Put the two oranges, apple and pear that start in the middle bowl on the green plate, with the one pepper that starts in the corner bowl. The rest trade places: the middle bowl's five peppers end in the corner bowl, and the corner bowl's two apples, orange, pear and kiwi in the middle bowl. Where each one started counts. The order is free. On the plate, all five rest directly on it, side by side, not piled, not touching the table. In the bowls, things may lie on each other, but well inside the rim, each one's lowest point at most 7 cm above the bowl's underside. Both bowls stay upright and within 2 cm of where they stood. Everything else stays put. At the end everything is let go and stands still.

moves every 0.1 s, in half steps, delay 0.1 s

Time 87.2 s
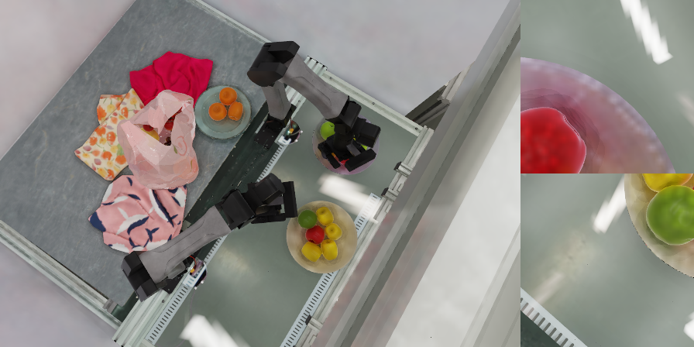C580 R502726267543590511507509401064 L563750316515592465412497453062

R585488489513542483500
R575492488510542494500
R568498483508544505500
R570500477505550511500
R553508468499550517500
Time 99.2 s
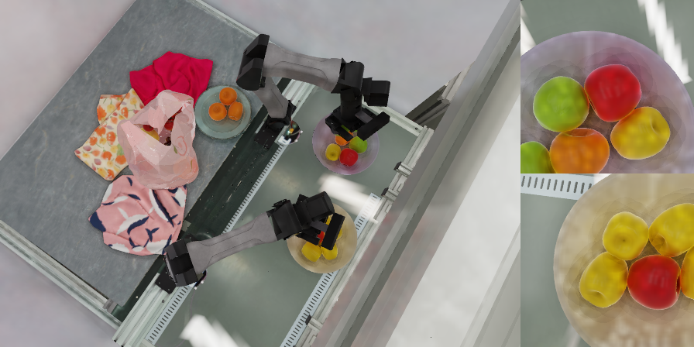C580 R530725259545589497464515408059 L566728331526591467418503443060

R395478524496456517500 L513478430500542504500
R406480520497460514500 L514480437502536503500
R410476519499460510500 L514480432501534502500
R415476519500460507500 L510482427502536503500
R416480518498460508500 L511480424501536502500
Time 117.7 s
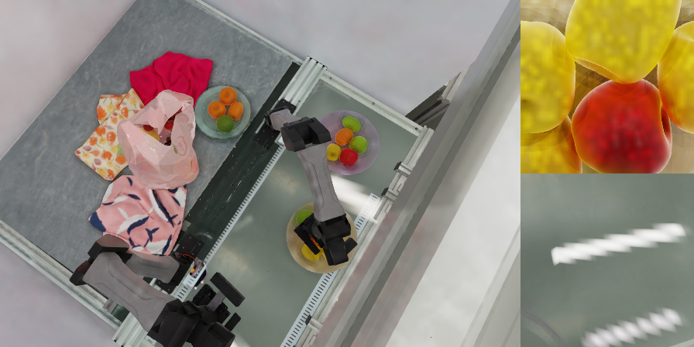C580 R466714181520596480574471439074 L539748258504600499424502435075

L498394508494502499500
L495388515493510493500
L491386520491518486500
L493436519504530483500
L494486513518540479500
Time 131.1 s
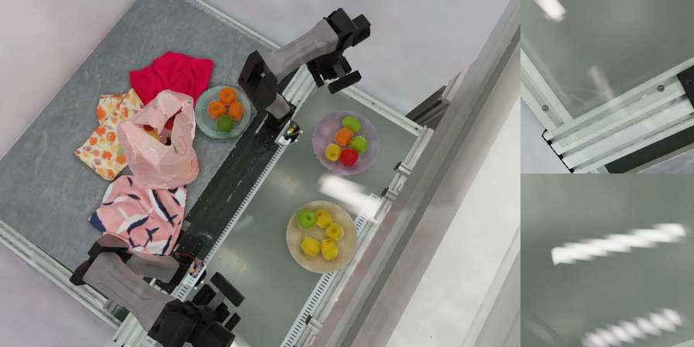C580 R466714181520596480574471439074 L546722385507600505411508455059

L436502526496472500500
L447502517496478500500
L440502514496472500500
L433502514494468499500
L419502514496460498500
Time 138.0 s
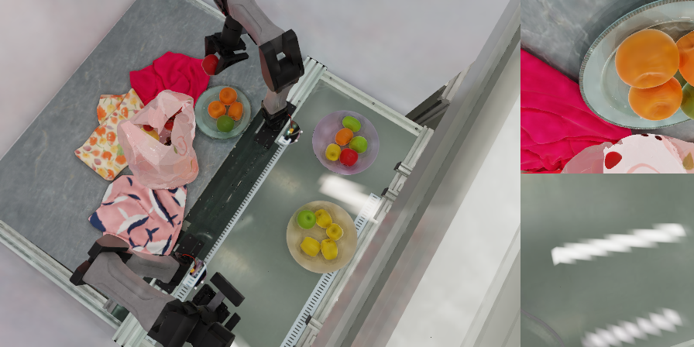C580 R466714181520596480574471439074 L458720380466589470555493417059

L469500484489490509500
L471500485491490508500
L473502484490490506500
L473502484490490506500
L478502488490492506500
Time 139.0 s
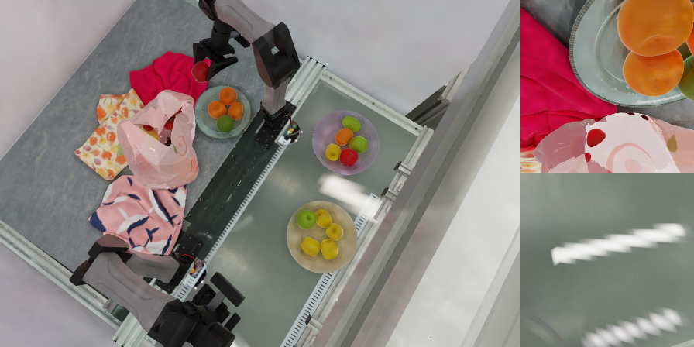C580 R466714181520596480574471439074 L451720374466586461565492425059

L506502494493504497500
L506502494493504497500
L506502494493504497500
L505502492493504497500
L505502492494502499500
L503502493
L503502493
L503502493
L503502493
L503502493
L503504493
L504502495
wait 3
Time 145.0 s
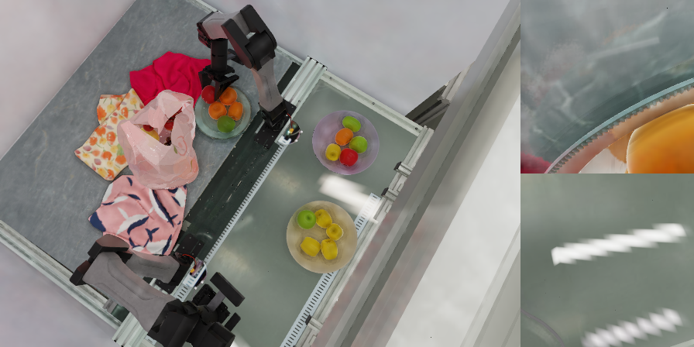C580 R466714181520596480574471439074 L453753370488583446574471439059

hold
hold
hold
hold
L498496501501500502516
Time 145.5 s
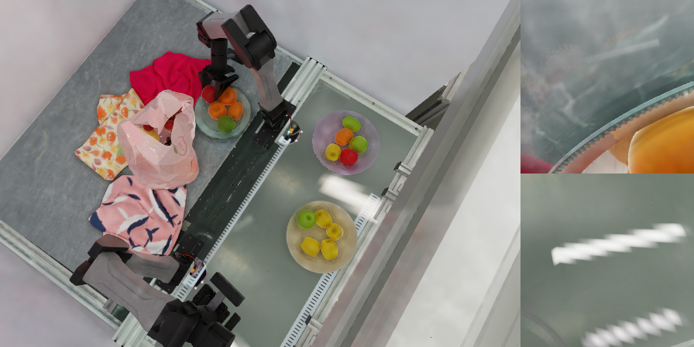C580 R466714181520596480574471439074 L453753370489584447574472440059

L498496501501500502516
L504470514504500502512
L507446526507498503500
L508412531505500508500
L513388527501502513500
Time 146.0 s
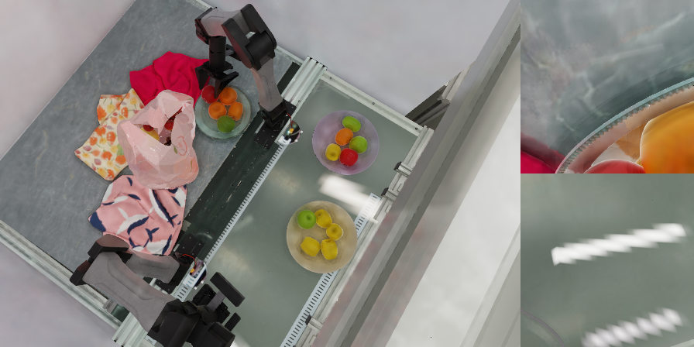C580 R466714181520596480574471439074 L451749375486586450576477440075

L528370525507508519500
L538358523512510523500
L557388516513522509500
L567424509509532492500
L576458504504542481500
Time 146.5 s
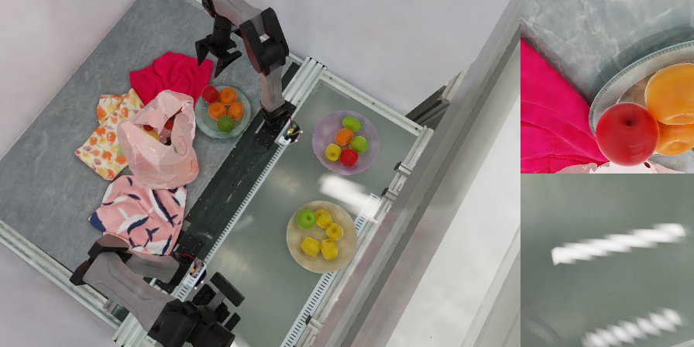C580 R466714181520596480574471439074 L455731384473589462573493432075

L576474508504548473500
L579482509505552471500
L580488506502554470500
L579494502502556470500
L579498502501558471500
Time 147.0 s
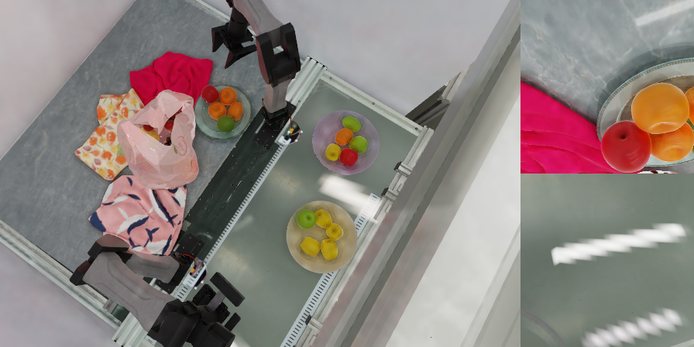C580 R466714181520596480574471439074 L467725391474594480552496414075

L577500498501560471500
L577500498500560474500
L579502497500560474500
L581504496498560475500
L581504493499562477500
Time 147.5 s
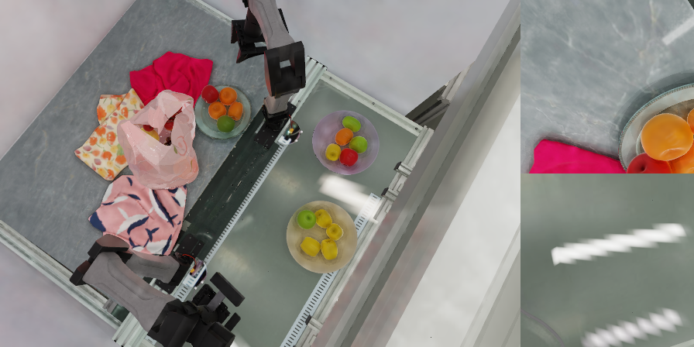C580 R466714181520596480574471439074 L481723396484599496516499401075

L582506491499562479500
L582506488498562482500
L582506488498562482500
L582508484496560483500
L581508482496560486500
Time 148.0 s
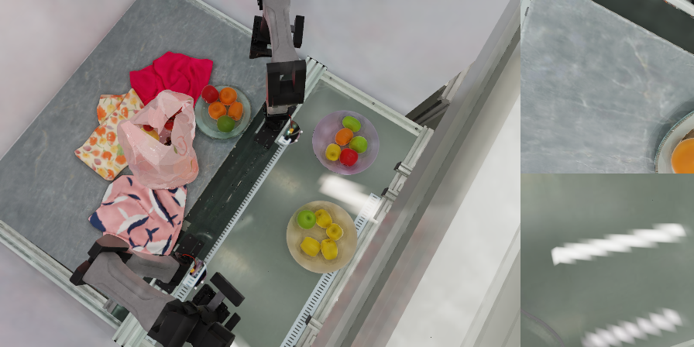C580 R466714181520596480574471439074 L494722400493600506484505401075

L583508478495560489500
L584508475494560490500
L583510471493560493500
L581512467491560496500
L582512462490560499500
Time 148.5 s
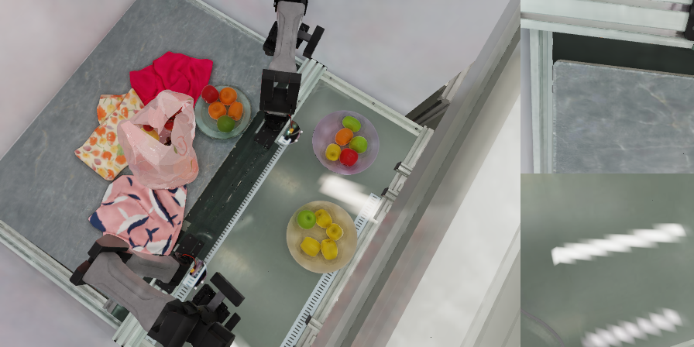C580 R466714181520596480574471439074 L511721402502599510450510414075

L580512459491558501500
L577512453489556502500
L572512449490556504500
L566512444492556505500
L564512440492556505500
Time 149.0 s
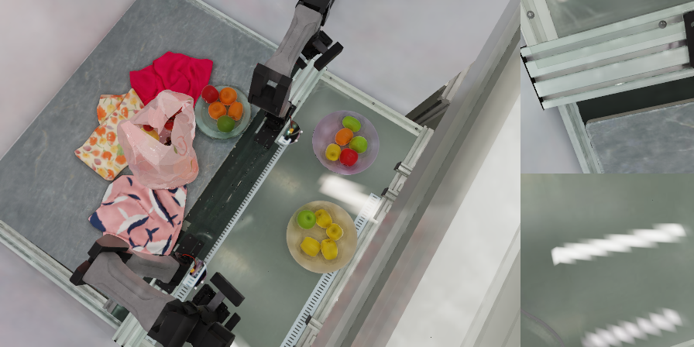C580 R466714181520596480574471439074 L531721399507599508422511438075

L558512435493556507500
L554512432493554507500
L548512427494554509500
L544510424494554509500
L538512421495554508500
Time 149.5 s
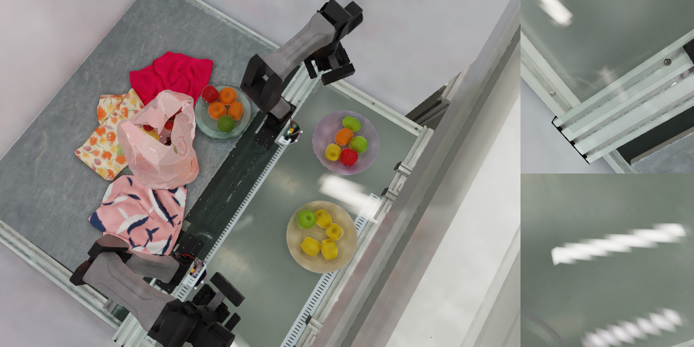C580 R466714181520596480574471439074 L548721389510599505405511470075

L531512421496554509500
L524510418496552509500
L516510424496548509500
L502510440496538509500
L492510450498532508500
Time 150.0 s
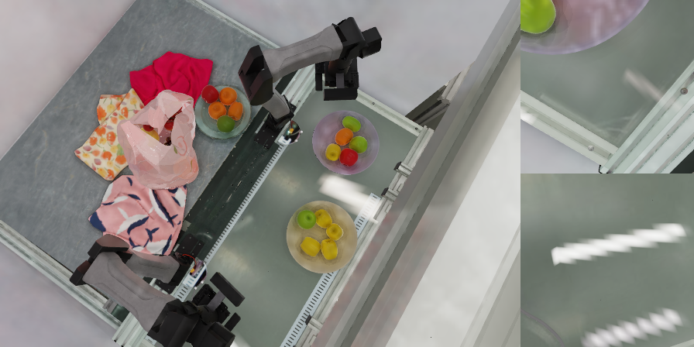C580 R466714181520596480574471439074 L560721376511599501401511504075

L488510455499528510500
L487510456499528510500
L484510463499524510500
L479510471499520510500
L477510475499518510500
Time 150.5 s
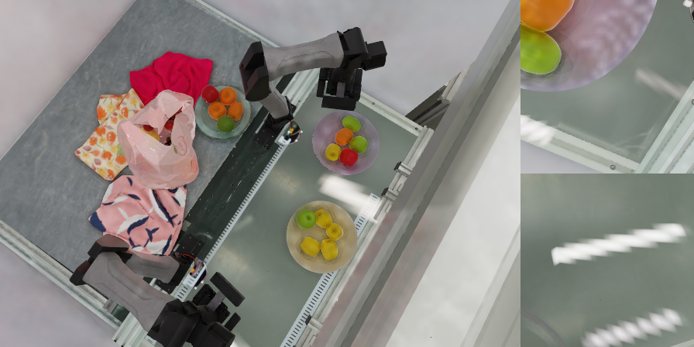C580 R466714181520596480574471439074 L563721369511599499402511519075

L480510484501512509500
L484508494503508508500
L487508501504504507500
L488506503504504507500
L487508501504504507500
L488506500503504505500
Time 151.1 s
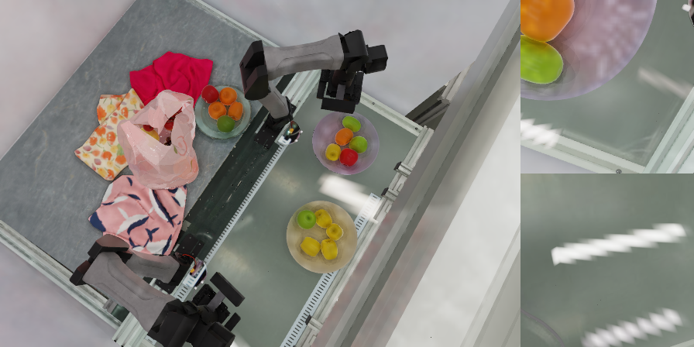C580 R466714181520596480574471439074 L564721367511599499403511522075

L488506500503504505500
L488506500503504505500
L488506500503504505500
L488506500503504505500
L488506500503504505500
L488506500503504505500
L487506501503502505500
L487506501502502506500
L489502502
L491502501
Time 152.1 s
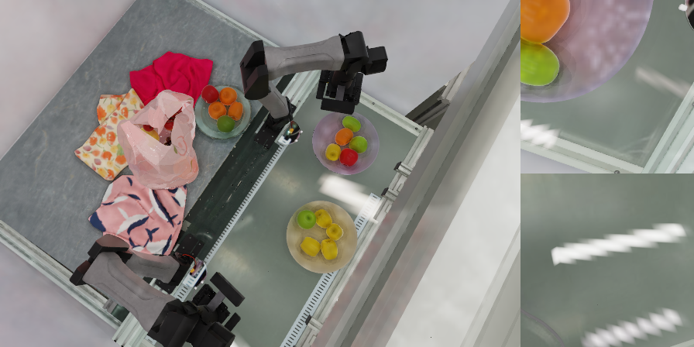C580 R466714181520596480574471439074 L564722367510600499403509523075

L491502501
L491502501
L491502501
L491502501
L491502501
L491502501
L493502500
L496500500
hold
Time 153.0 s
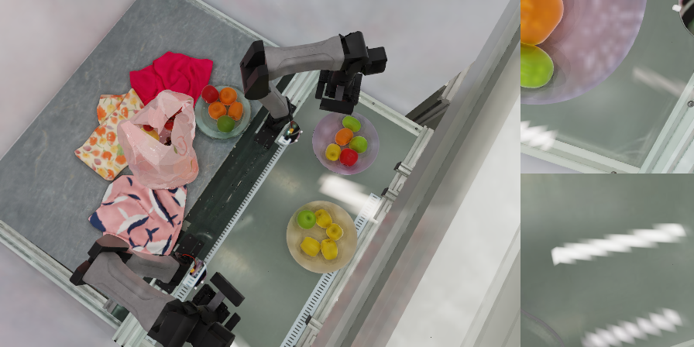C580 R466714181520596480574471439074 L563722367508600499403508523075

hold
hold
L524498482498510497500
L547500463496520493500
L559500455493524493500
L568498443491528489500
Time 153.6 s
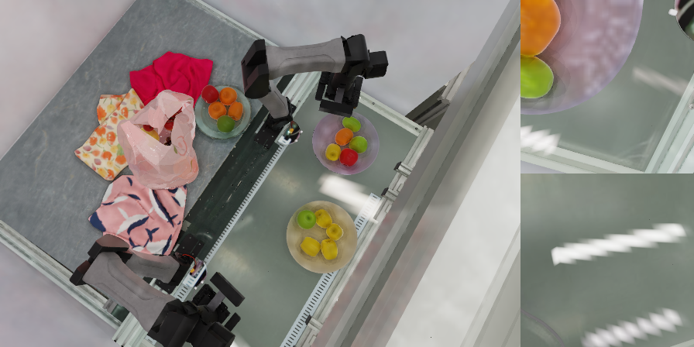C580 R466714181520596480574471439074 L564723364506600499405506530075

L576492433488530484500
L580486425485530481500
L581484415483530480500
L578486410484530482500
L575488402482532483500
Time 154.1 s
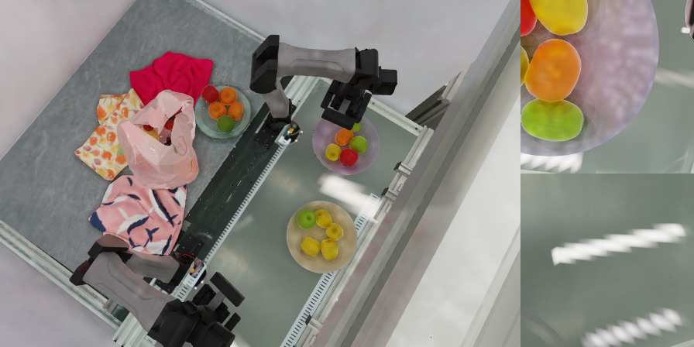C580 R466714181520596480574471439074 L571725353504600495412506548075

L571488398480532484500
L565488397480530484500
L563486394480530484500
L553486416481522486500
L550486414481522486500
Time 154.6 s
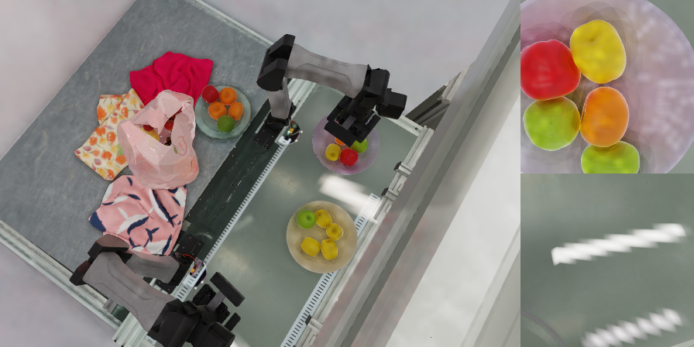C580 R466714181520596480574471439074 L578725336503599489425509565075

L547486406481524488500
L547486387481528488500
L543486404481522488500
L539488404479522490500
L534486400480522491500
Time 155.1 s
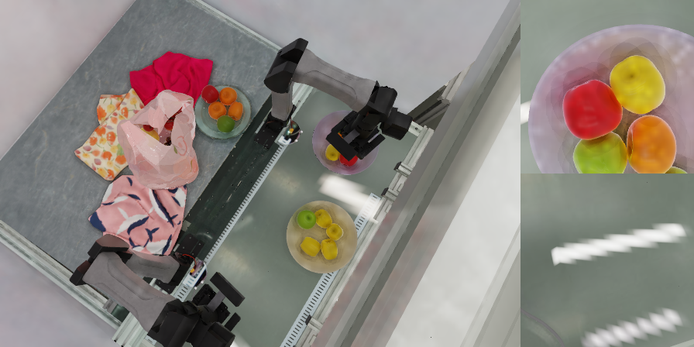C580 R466714181520596480574471439074 L581726323501599484436512576075

L533486384479526492500
L531488400480522491500
L525488401479520492500
L521486399479522492500
L519486381479526492500
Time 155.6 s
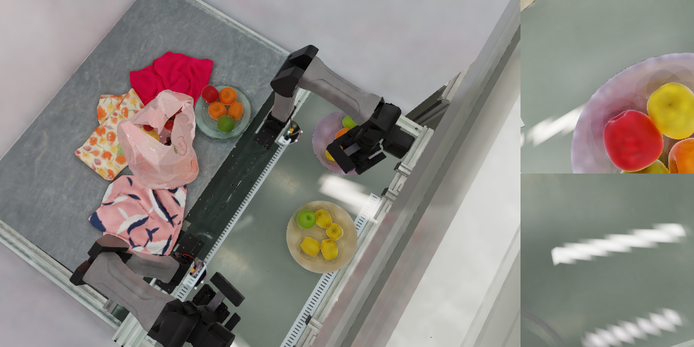C580 R466714181520596480574471439074 L582727309497598481448515584075

L520486397480522494500
L516488398480520494500
L510486396481520496500
L503486382479524497500
L505486395479520497500
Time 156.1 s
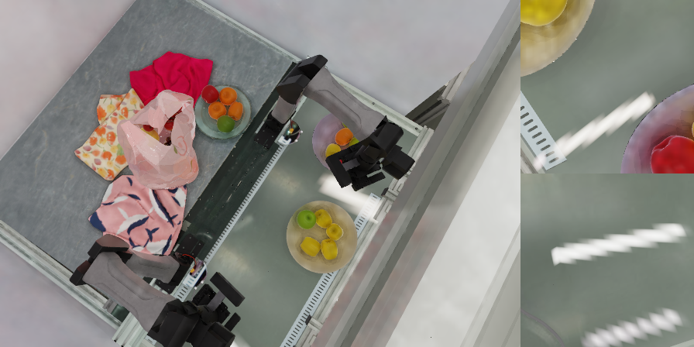C580 R466714181520596480574471439074 L581727294494597478461518590075

L493490403484520501500
L482492405486522504500
L472494397487524506500
L462498396488526508500
L460498400489524509500
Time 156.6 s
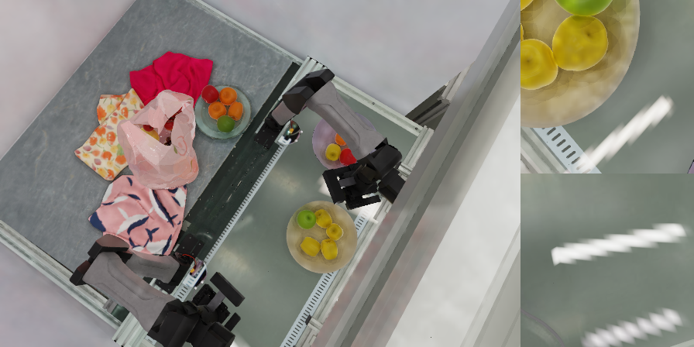C580 R466714181520596480574471439074 L577727277489596475475522594075

L460496400488524508500
L470494422488518508500
L464496425488518508500
L461498423491518508500
L454498409489522509500
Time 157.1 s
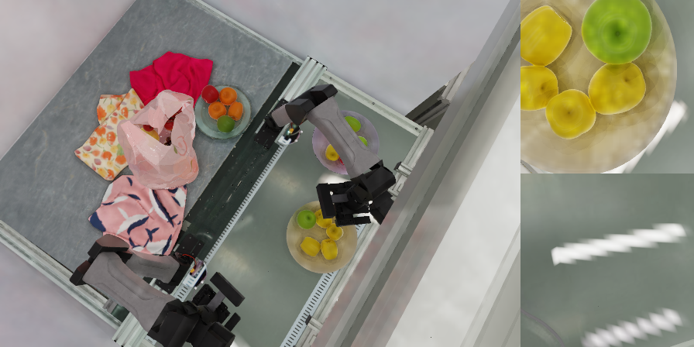C580 R466714181520596480574471439074 L570727262483595474489524596075

L458500422491518508500
L454502427491518508500
L452502431491516508500
L449500423491518508500
L453502433491516508500
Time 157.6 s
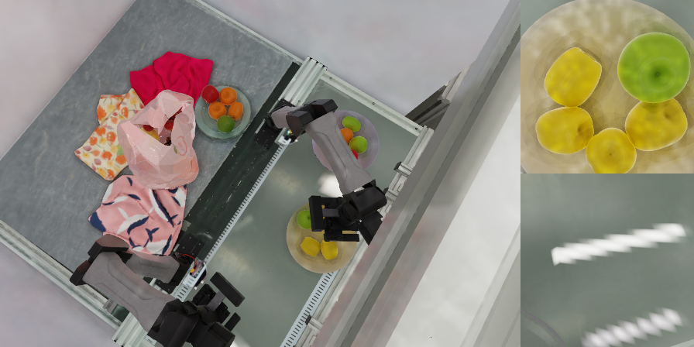C580 R466714181520596480574471439074 L562728251479594474499526597075

L458502441492514510500
L466502453494512509500
L468500454493510507500
L469500458493510507500
L469500463493508507500
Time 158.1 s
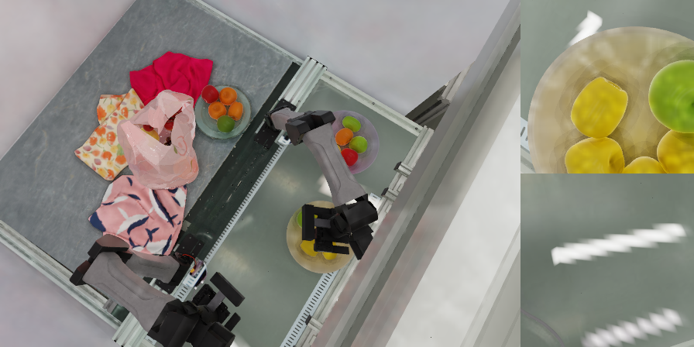C580 R466714181520596480574471439074 L556729243475593475507528596075

L475500464493506507500
L480500468494506506500
L492492472492502503500
L502486477489498502500
L502488480491498501500
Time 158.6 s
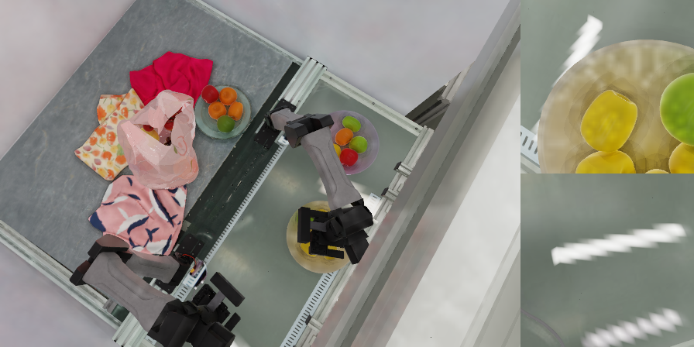C580 R466714181520596480574471439074 L553729241474593475509528595075

L502488480491498501500
L502488480491498501500
L502488480491498501500
L502488480491498501500
L502488480491498501500
L501490483491498501500
L500494486494498502500
L501496487494498502500
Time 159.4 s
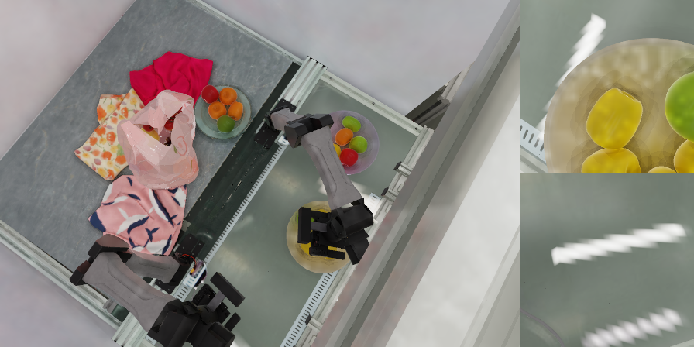C580 R466714181520596480574471439074 L554728240474593473510530595075

L500496488
L500498488
L500498488
L501498490
L499498491
L499498491
L499498491
L499498491
L499498491
L499498491
L500498493
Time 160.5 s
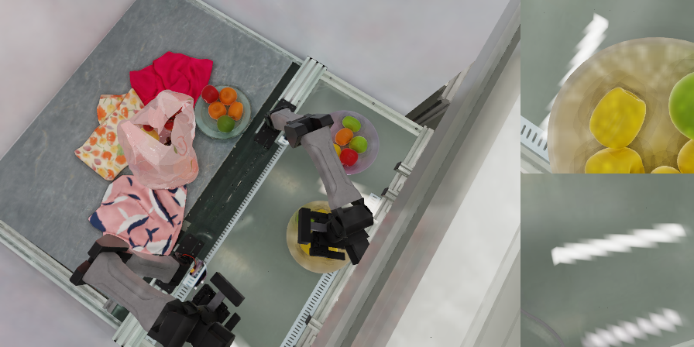C580 R466714181520596480574471439074 L554728239474592472509531595075

L500498496
hold
hold
hold
hold
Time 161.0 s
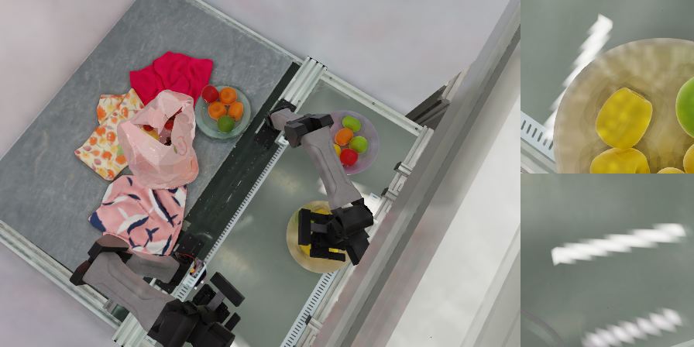C580 R466714181520596480574471439074 L554728238474592470508533594075

L490526504510492512494
L480550506519486523494
L472576501522484527500
L466598503526484526500
L461604501525484524500
L455608496519488519500
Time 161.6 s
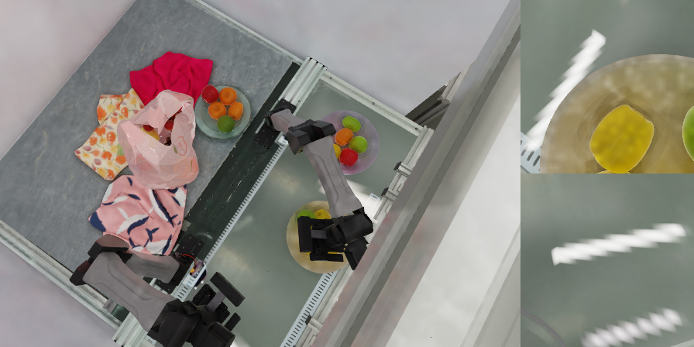C580 R466714181520596480574471439074 L551736237466590474498527596068

L456608490513492513500
L464590492507496507500
L473578487
L479568485
L484556489
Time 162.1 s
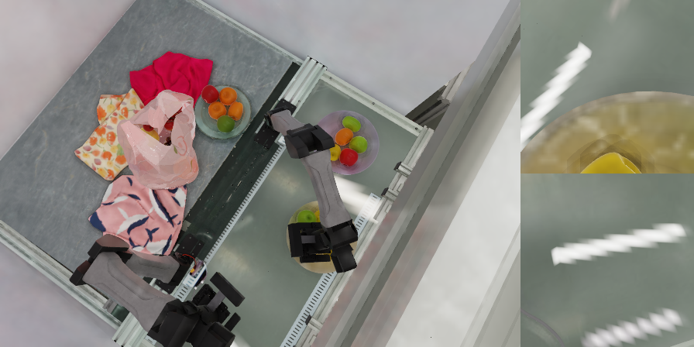C580 R466714181520596480574471439074 L544751236461590478492521598068

L487556491504500500500
L491556496507500496500
L494558502508500495500
L495552508508500495500
L500528507507500496500
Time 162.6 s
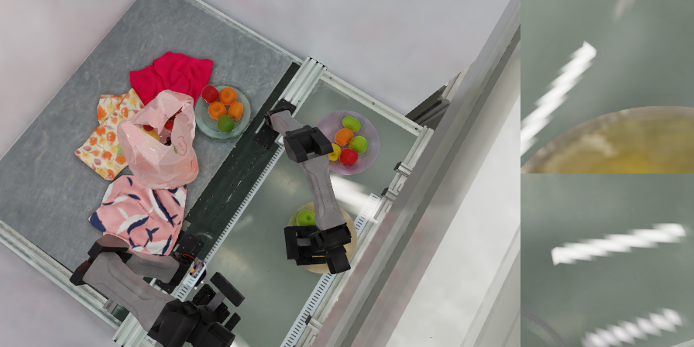C580 R466714181520596480574471439074 L542756233462589476492523597068

L505506508503502498500
L505502508
L505504508
L504504510
L505504508
L505504508
L504504510
L504504510
L504504510
L504504510
L504504510
L503504508
L503504508
L503504508
L503504508503502498494
L503504508503502498494
L504502510503502498488
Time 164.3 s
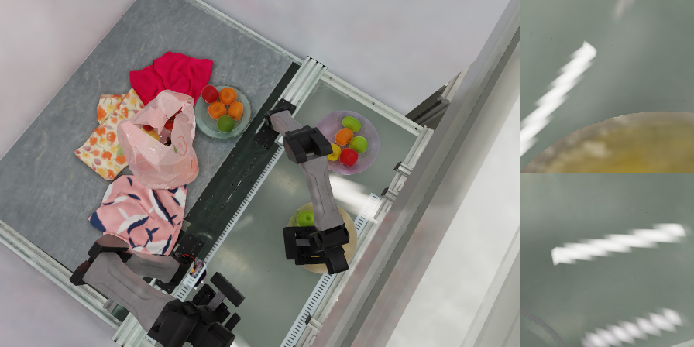C580 R466714181520596480574471439074 L542756233462589476492523597063

L505500508503502498488
L515468512501502494488
L525438517500502493488
L525408520500502496488
L525386520494502499494
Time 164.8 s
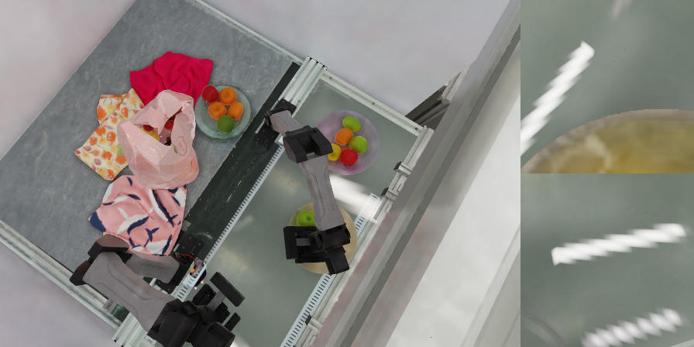C580 R466714181520596480574471439074 L543752234462590477493522597058

L541378545498490497494
L552376571502480496494
L555402591508470497504
L553428599512466500500
L543458598515464502500
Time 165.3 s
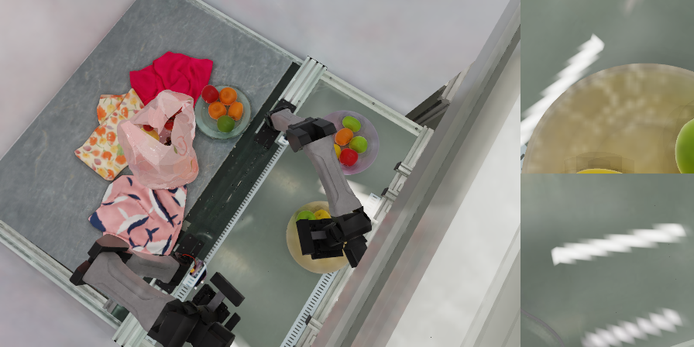C580 R466714181520596480574471439074 L552736240466589471484525595058

L542474596513460501500
L548480590508458502500
L542478570504464500500
L545470566501462497500
L538472571501460497500
